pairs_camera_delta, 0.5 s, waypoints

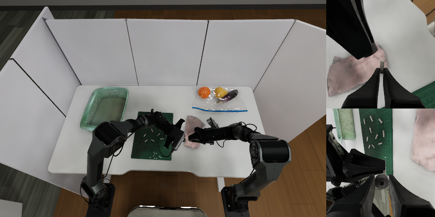R 146 151 939, -78 24 58, 61 51 61, 21. L 102 160 968, 63 51 59, -53 83 -16, 5. Camera 993, -2 -54 -84

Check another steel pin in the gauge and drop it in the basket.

R: position x=+0 y=+0 z=+0 rotation rx=+0.0 ry=+0.0 rz=-0.1 grip=-21 | L: position x=+8 y=-8 z=-10 rotation rx=+0.8 ry=+0.7 rz=-0.3 grip=-5
